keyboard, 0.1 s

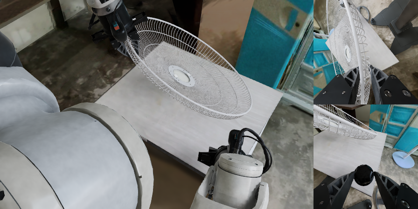R 186 669 393, 16 71 69, 97 0 -23, 49. L -64 522 633, 29 96 5, -92 29 -27, 16. Camera 758, 0 76 65, 100 -1 0

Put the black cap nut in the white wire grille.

R> x41 L> a1 f13 s1 i1 l2 x16
